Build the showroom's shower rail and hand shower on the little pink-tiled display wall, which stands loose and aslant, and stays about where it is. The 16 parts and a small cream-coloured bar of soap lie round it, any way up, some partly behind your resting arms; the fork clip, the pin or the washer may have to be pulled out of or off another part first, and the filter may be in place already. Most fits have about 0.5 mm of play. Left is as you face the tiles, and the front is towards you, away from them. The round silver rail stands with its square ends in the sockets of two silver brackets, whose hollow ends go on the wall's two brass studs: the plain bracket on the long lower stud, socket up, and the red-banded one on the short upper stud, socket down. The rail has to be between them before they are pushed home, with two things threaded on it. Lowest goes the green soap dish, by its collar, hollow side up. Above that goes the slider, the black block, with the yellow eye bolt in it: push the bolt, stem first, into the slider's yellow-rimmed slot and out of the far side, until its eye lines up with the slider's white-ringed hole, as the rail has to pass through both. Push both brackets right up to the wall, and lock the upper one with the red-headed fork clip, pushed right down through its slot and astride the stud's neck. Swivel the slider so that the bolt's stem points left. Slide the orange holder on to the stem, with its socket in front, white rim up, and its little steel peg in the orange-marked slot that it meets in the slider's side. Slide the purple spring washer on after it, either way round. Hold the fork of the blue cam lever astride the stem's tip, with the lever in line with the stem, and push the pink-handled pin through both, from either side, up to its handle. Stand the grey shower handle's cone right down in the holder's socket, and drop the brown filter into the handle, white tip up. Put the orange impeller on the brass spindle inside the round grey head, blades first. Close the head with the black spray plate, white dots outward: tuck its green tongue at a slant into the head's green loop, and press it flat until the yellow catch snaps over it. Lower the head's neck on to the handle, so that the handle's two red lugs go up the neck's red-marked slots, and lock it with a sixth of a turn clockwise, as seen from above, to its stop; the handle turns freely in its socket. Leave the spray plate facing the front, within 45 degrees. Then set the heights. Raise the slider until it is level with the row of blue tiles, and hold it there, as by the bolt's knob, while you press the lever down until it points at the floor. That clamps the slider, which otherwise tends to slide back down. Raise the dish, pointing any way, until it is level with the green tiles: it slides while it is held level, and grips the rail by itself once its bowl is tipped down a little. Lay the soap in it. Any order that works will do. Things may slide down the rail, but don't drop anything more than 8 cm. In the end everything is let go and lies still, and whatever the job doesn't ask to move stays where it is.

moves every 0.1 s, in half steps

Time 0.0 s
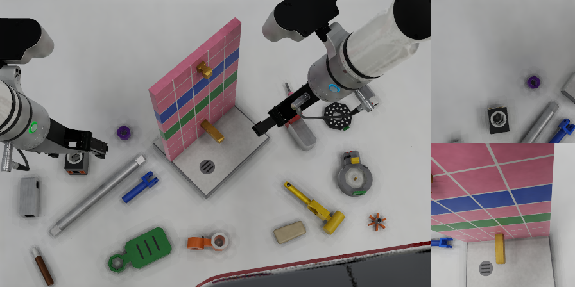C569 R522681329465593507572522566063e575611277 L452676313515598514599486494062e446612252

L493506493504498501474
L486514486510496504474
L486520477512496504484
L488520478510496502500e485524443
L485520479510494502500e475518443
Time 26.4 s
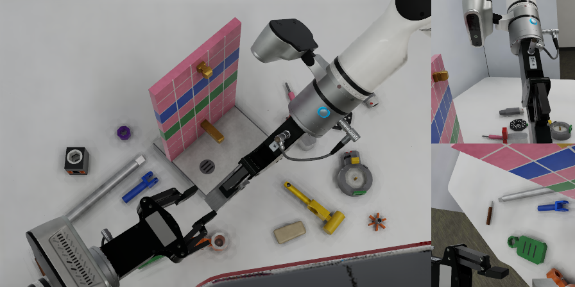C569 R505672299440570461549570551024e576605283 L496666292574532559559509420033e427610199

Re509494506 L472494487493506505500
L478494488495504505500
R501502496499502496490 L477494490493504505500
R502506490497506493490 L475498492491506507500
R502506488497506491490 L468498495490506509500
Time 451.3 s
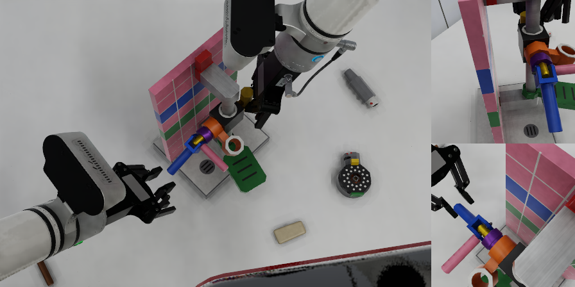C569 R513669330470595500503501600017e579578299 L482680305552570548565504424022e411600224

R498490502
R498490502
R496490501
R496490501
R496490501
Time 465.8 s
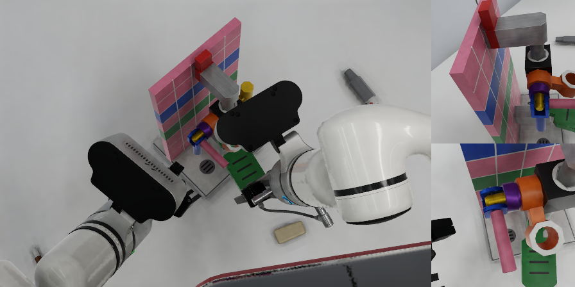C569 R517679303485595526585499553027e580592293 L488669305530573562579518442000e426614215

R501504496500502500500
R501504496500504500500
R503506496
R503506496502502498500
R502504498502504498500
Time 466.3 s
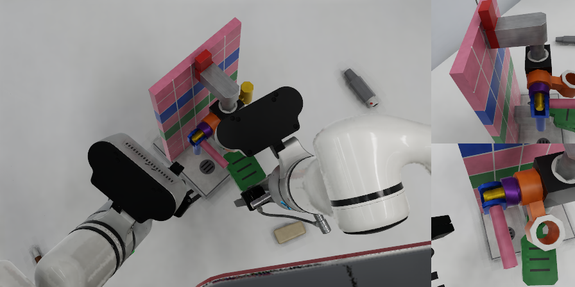C569 R517680302486595527586498551027e580593292 L488669305530573562579518442000e426614215

R501504496
R500504498500502500500
hold
hold
hold
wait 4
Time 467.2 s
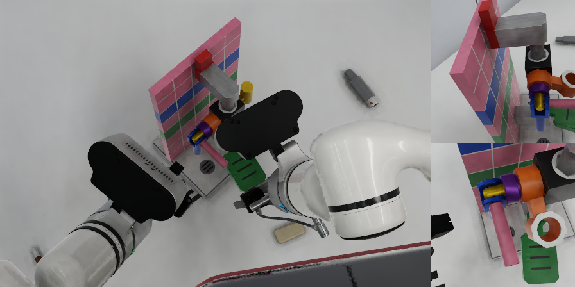C569 R517681302486595528587498550027e579594292 L488669305530573562579518442000e426614215

R494504509500500500531
R489508518500500502531
R484508524500500502521
R484508524500500502505
R484508524
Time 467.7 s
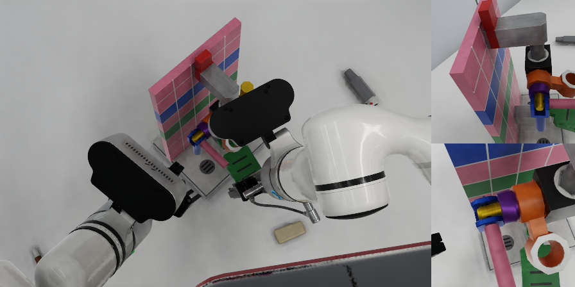C569 R515683307486595528587498550058e578594292 L488669305530573562579518442000e426614215

R487504514
R490506511
R488510510
R490512512
R488510510
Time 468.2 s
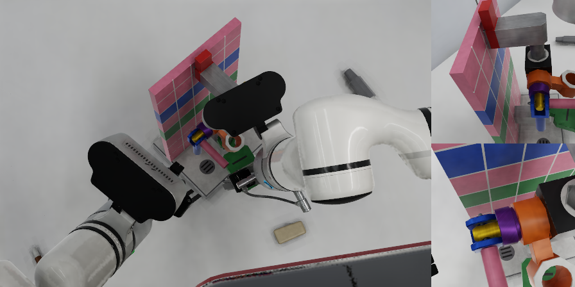C569 R513685310486595528587499549058e576594292 L488669305530573562579518442000e426614215

R490510509502500502500
R491506507
R495508505
R495510503
R495510503
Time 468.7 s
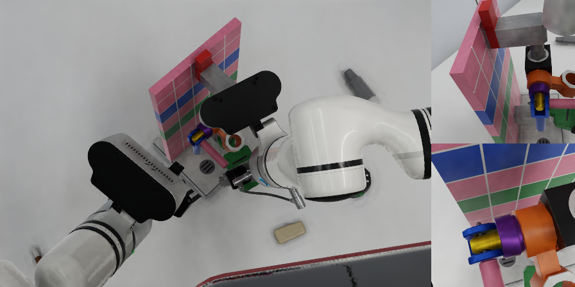C569 R512688312485595528587499549058e575595291 L488669305530573562579518442000e426614215

R496510501
R496508501
R496508501
R495506503
R498506502
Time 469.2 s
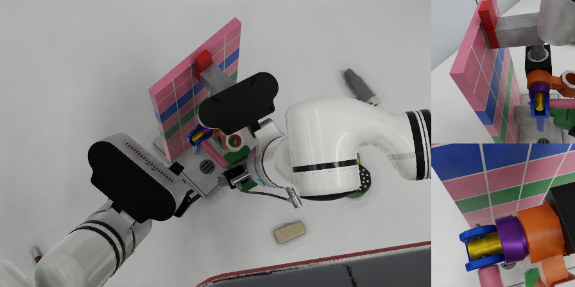C569 R511690312485595528587499549058e575596291 L488669305530573562579518442000e426614215

R498506500
R498506502
R498506502
R498504502
R496506499
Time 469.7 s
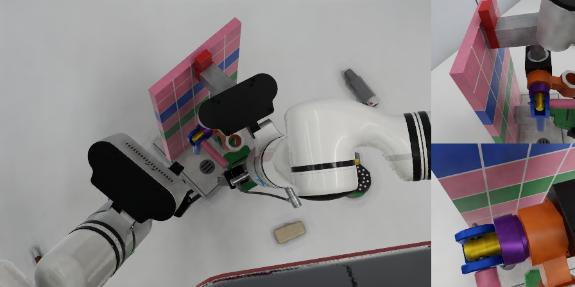C569 R511691313485595528587499549058e574596290 L488669305530573562579518442000e426614215

R496506501
R496506501
R498506502
R498506500
R498504500
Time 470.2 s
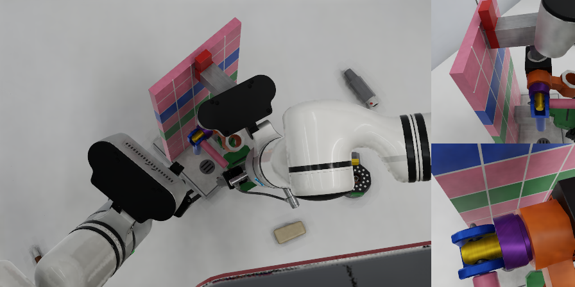C569 R511693313485595528587499549058e574597290 L488669305530573562579518442000e426614215

hold
hold
hold
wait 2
R498500500500500500460
R500500500500500500460
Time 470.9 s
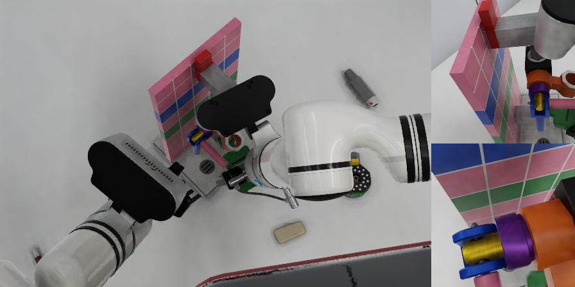C569 R511693313485595528587499549046e574597290 L488669305530573562579518442000e426614215

R500498500500500500460
R500498502500500500460
R500498502500500500460
hold
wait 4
R500498502498498500490
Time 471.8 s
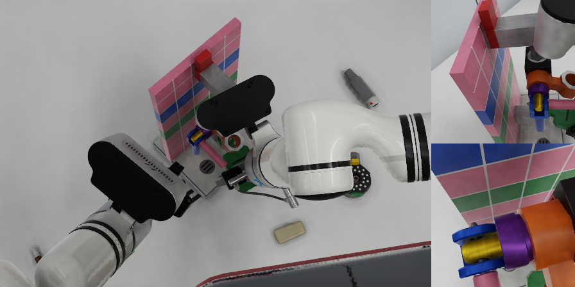C569 R511693313485595528587499550046e574597290 L488669305530573562579518442000e426614215

R502496502496494499490
R502494502496494499490
R502494502494496497490
R500494502494496497490
R499494504496496497490
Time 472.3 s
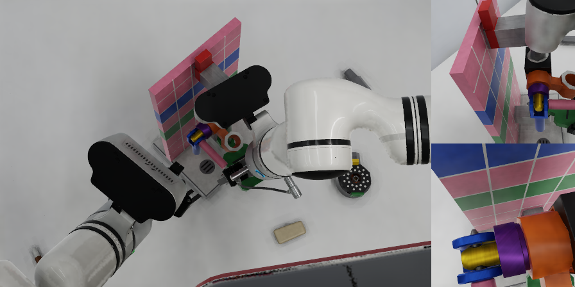C569 R511692313486596523584500554046e574595291 L488669305530573562579518442000e426614215

R501494504498494500490
R501494504498492500490
R501494504500492500490
R501494504500492500490
R501494506500490500490
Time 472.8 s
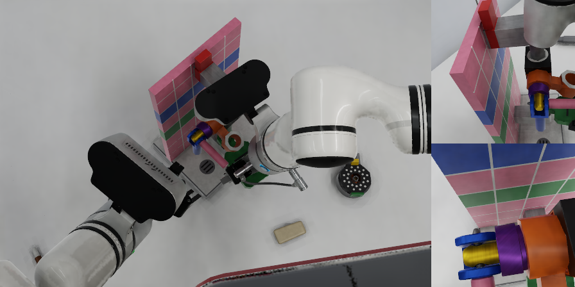C569 R512690314485597521580499559046e575593292 L488669305530573562579518442000e426614215

R499494506500490502490
R499494506500492502490
R499494506502492502490
R499492506502492500490
R499492506502490500490
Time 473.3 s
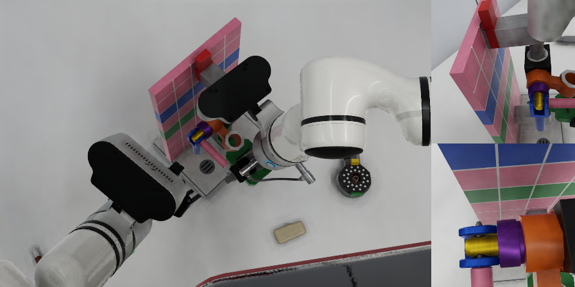C569 R513689314484597520576499565046e576591293 L488669305530573562579518442000e426614215

R499492506500490502490
R499494506500492502490
R497494506500492502490
R497492508502492502490
R497492508502492502490
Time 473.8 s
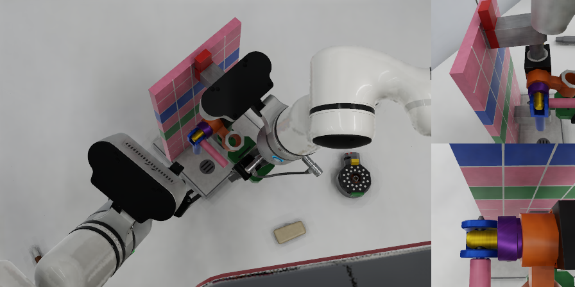C569 R513688315482597518571500571046e578590294 L488669305530573562579518442000e426614215

R499492508502490502490
R497492508500492502490
R497492508500492502490
R497492508502492502490
R497492508502492502490
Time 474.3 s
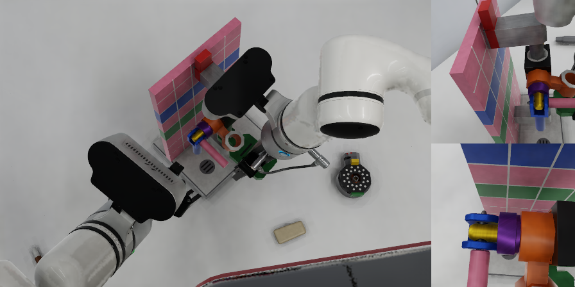C569 R514687316481597517565500576046e580588295 L488669305530573562579518442000e426614215

R497492508502492500490
R497492508500492502490
R497492508500490502490
R497492508502492502490
R497492508502492502490
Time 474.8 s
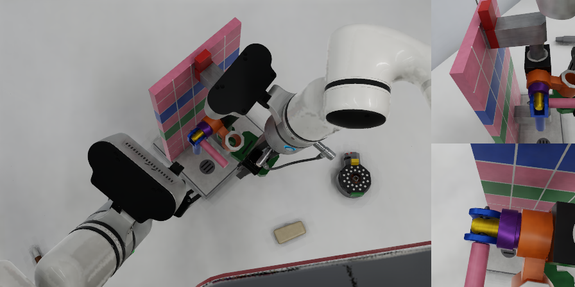C569 R515686317480597515559500581046e581587295 L488669305530573562579518442000e426614215

R497490508502492502490
R497490508500492502490
R497492508500492502490
R497492508502492502490
R497492508502492502490
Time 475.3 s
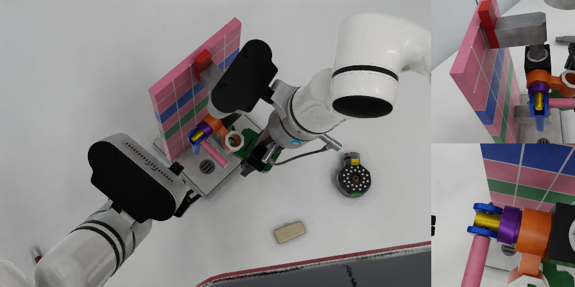C569 R515685317479597514553500585046e582585296 L488669305530573562579518442000e426614215

R497492508502492502490
R497492506500492502490
R497492506500492502490
R497492506500492502490
R497492506502492502490
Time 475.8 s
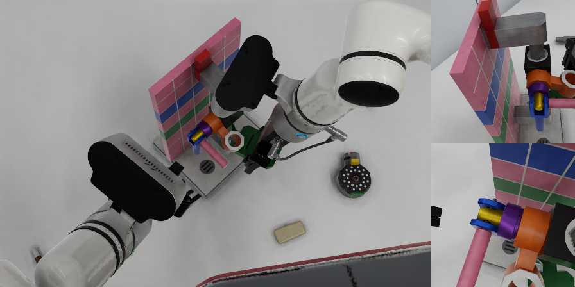C569 R516683318477597512546500589046e583584296 L488669305530573562579518442000e426614215

R497492506500494502490
R497492506500492500490
R497492506500492500490
R499492506502492502490e506502499
R499492506500492502490e507504497
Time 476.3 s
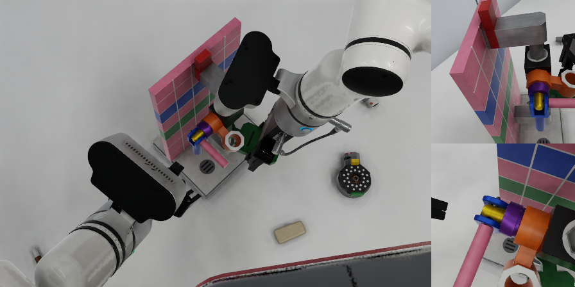C569 R516682319477597510539499592046e584583297 L488669305530573562579518442000e426614215

R499494506500492502490
R499494504500494502490
R497496504
R497496504500496500490
R499496504500492500490
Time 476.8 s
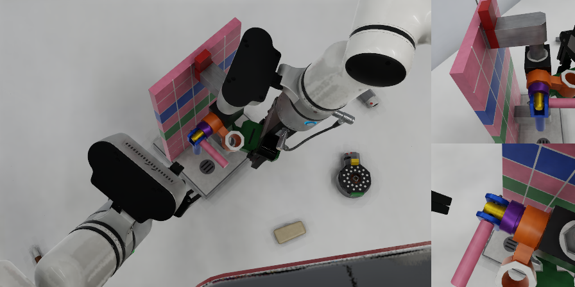C569 R516681320476597509534500594046e584583297 L488669305530573562579518442000e426614215

R499494504500492502490
R499494504500494502490
R501494504500492500490
R501494504500492500490
R500496502
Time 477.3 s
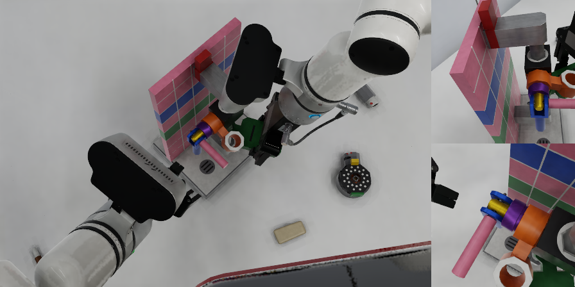C569 R517680321475597507527500596046e585582297 L488669305530573562579518442000e426614215

hold
hold
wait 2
R500500500501500504490
R500502500503500509490
R500504502503500509490
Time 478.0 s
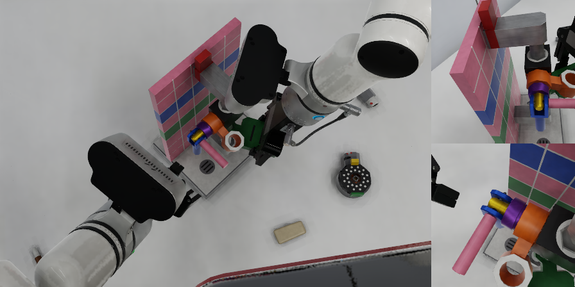C569 R517680321472596508527500596046e587583296 L488669305530573562579518442000e426614215

R500504500503500509490
hold
hold
hold
hold
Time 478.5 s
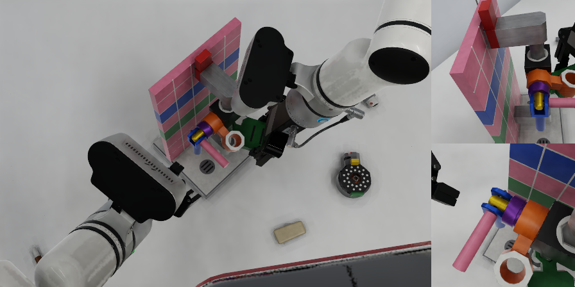C569 R517680321469595509527499596046e589584295 L488669305530573562579518442000e426614215

R500500500500500500514
R500500500500500500511
R500500500500500500510
hold
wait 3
R506482499
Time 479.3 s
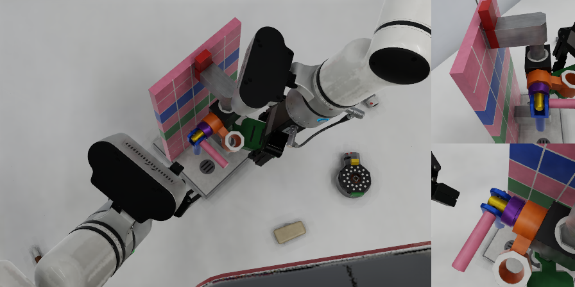C569 R517680321469595509527500596056e590583296 L488669305530573562579518442000e426614215

R513464496
R515460496
R515466496
R514476488501494496500
R515482482501490494500
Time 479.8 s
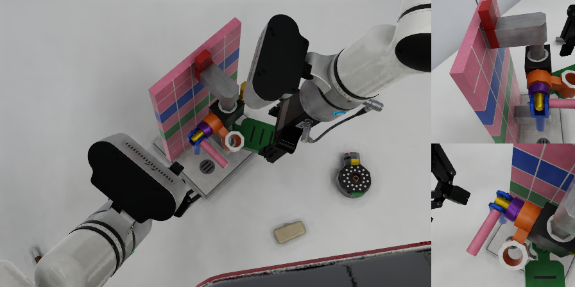C569 R520672319470595509525499597056e593578296 L488669305530573562579518442000e426614215

R512488480501490494500
R516496478501490494500
R516500476501488492500
R518502475501488492500
R516500474501488492500
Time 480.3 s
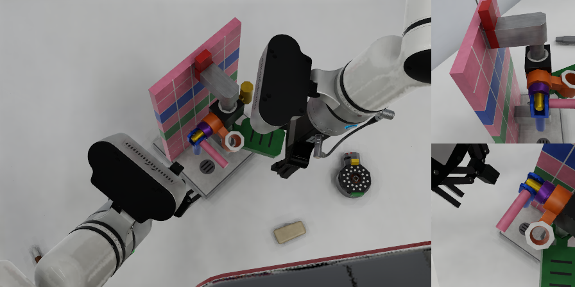C569 R523671313475597507515497599056e594576297 L488669305530573562579518442000e426614215

R513500484501492494500
R511506486501492494500
R513512482501490494500
R515514474501488494500
R513514472501488494500
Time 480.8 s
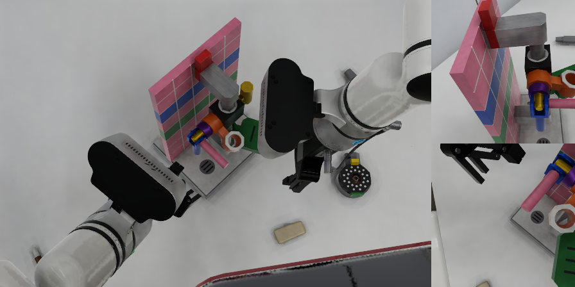C569 R527673308479598507507495600056e594576297 L488669305530573562579518442000e426614215

R515516472499488492500
R509512481499492494500
R507512485499492496500e496514497
R509518483501490496500e497518495
R512524478499490494500
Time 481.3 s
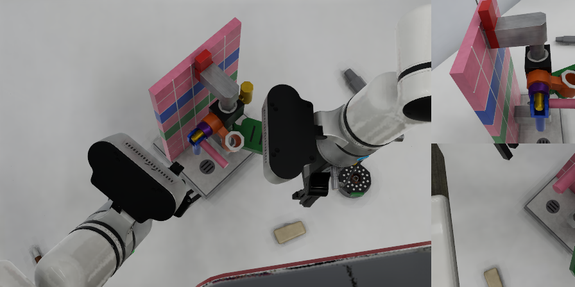C569 R530676304484598505499494600056e594578296 L488669305530573562579518442000e426614215

R510524475499488494500
R510522479499488494500
R512522480499490494500
R507516485499494496500
R508518487499492496500
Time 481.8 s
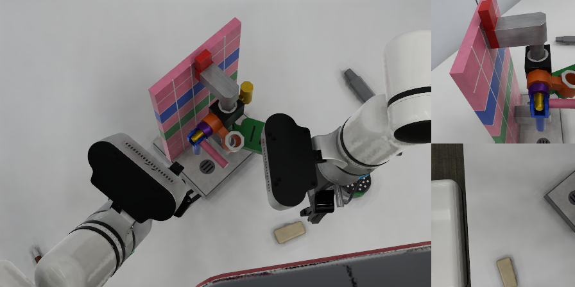C569 R532681300488599504490495599056e592580296 L488669305530573562579518442000e426614215

R510522488499490494500
R511524486499490494500
R507520485499490496500
R506518487499492496500
R506518489499494496500
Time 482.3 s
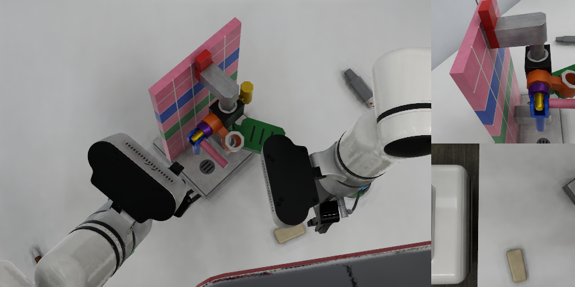C569 R534686298492600502482496598056e590582296 L488669305530573562579518442000e426614215

R506516489501494496500
R506514491501494496500e499520492
R501510492e501520492
R503510492498496498500
R505510493498494498500
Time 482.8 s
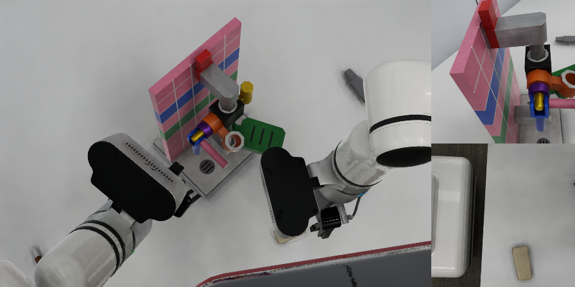C569 R535689296494600502478496597056e589585295 L488669305530573562579518442000e426614215

R507512493498494498500
R505510493498494498500
R503510494498496498500
R503508494498496498500
R503508494498496498500
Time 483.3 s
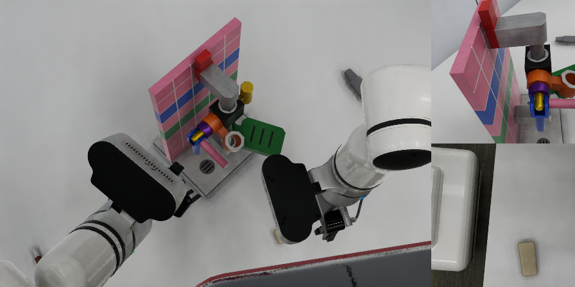C569 R537691296496600501474498596056e589586294 L488669305530573562579518442000e426614215

R501508494498496498500e497516493
R501506496e499518492
R503506494498496498500
R505508495
R503508494500496498500
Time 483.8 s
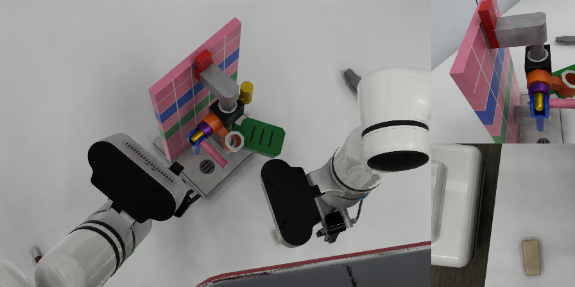C569 R538692295498600501471498596056e588588294 L488669305530573562579518442000e426614215

R503506496
R501506496498496498500
R503506494
R503506494498496498500
R503506494
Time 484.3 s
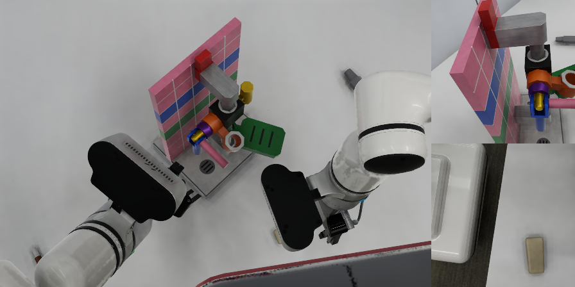C569 R539693295499600501468499595056e588589293 L488669305530573562579518442000e426614215

R501506496e499514492
R498504498e501514494
R501502496
hold
hold
hold
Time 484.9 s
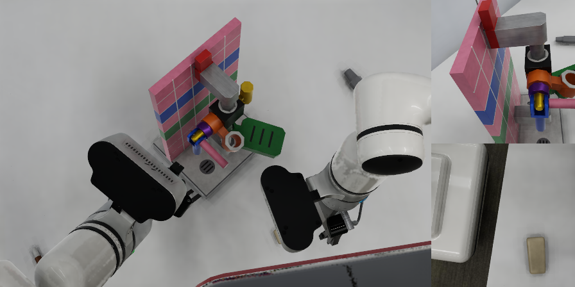C569 R539694295500600500468499595056e587590293 L488669305530573562579518442000e426614215

R491508494500500500481
R481514491500500500481
R477518490500498500487
R475518492
R475518492
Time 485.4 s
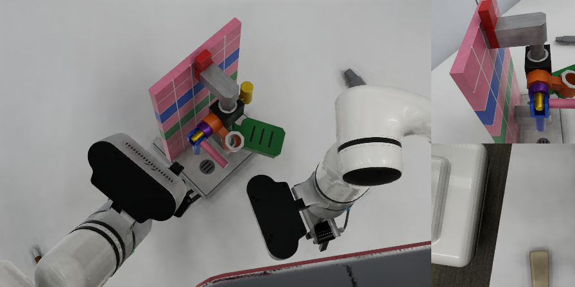C569 R534698293500600500467499595037e584593292 L488669305530573562579518442000e426614215

R483510493
R489512494
R490516496
R488518496
R488516496e488522486
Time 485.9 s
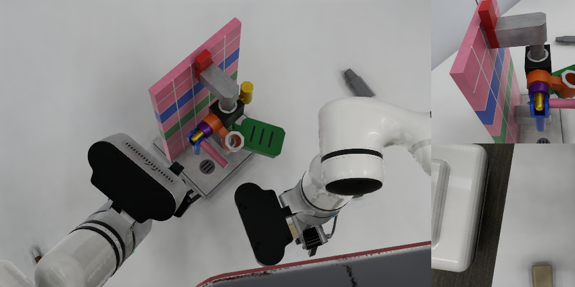C569 R531701292499600501467499594037e580596291 L488669305530573562579518442000e426614215

R492516497e490520486
R495512495
R498512498
R498512500
R500512498
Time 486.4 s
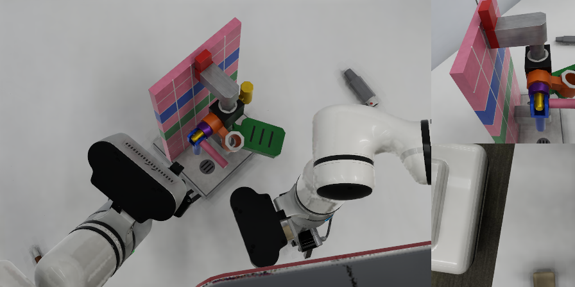C569 R530704291500600501467499594037e579599289 L488669305530573562579518442000e426614215

R498512498
R500510498
R500510500
R500508500
R500508500
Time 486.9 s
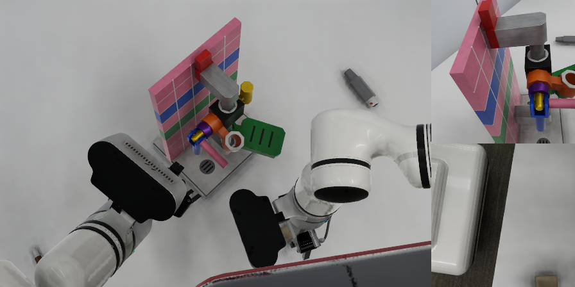C569 R530706291499600501467499594037e578600288 L488669305530573562579518442000e426614215

R500508500
R500508500
R500508498e498512489
R500508498e498512489
R500508498
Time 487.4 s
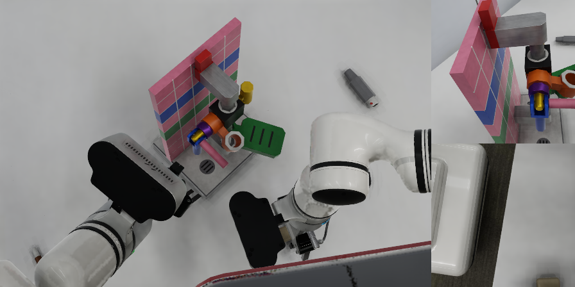C569 R530708291499600501467499594037e578601287 L488669305530573562579518442000e426614215

R500506500
R500506500
R500506500
R500508500
R500506500
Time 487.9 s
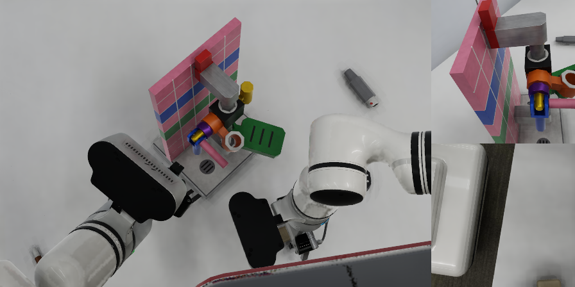C569 R530709291499600501467499594037e578602286 L488669305530573562579518442000e426614215

hold
hold
hold
hold
R500500500500500500463
R500500500500500500463
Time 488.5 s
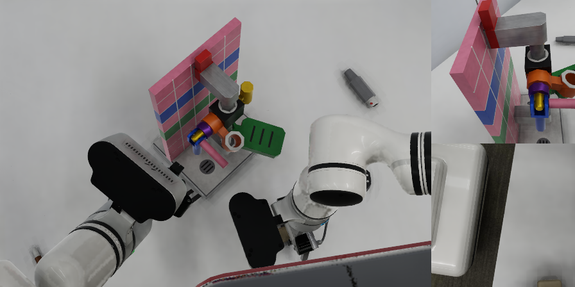C569 R530709291500600501467499594024e578602286 L488669305530573562579518442000e426614215

R500500500500500500476
R500500500500500500477
R500500500500500500477
R500500500500500500477
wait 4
R500482500
R500462500
R499450506500504500490
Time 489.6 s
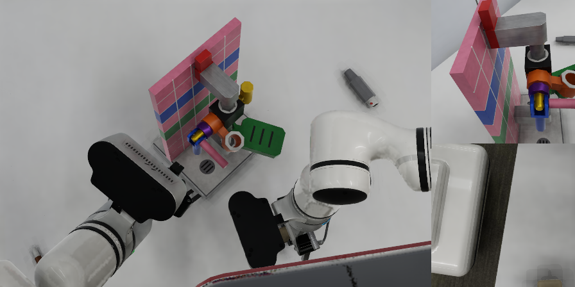C569 R530705291499600500468500595023e579600288 L488669305530573562579518442000e426614215

R500448510500506500490
R496430524502516502490
R492410537503526507490
R487406555503528507490
R486412560501526506490
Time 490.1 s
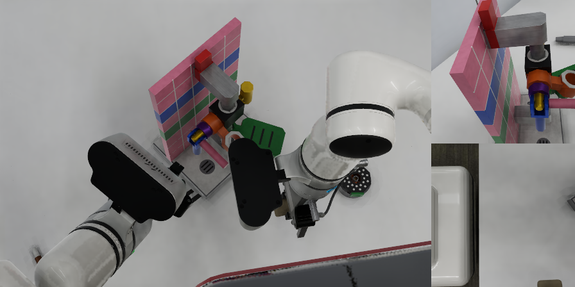C569 R527685298495600501486499599023e582592293 L488669305530573562579518442000e426614215

R480418568501528506490
R479424574501532506490
R484450558501524506490e495484507
R490474537501514504490e498496502
R494490521500512502490
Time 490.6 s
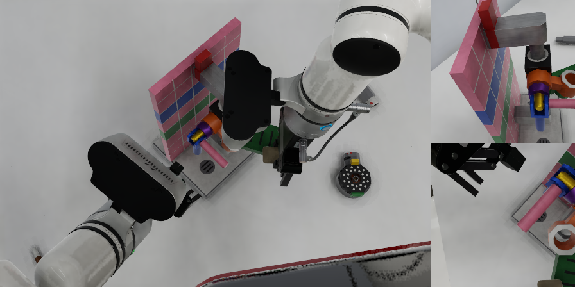C569 R522673311490599503506498600023e582586296 L488669305530573562579518442000e426614215

R490488523500512502490
R490486523499510504490
R492490513500506502490
R494496513500508502490
R491500515500510502490
